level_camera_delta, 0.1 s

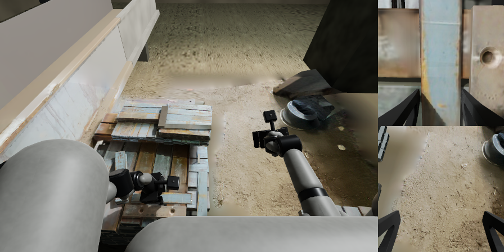R 337 611 533, 12 66 74, 98 -21 2, 89. L -102 701 302, 35 94 0, -4 1 -100, 46. Base. Camera 717, 0 72 69, 100 0 0

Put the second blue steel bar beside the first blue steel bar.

R500500500 L501501498500500500499 B500500500
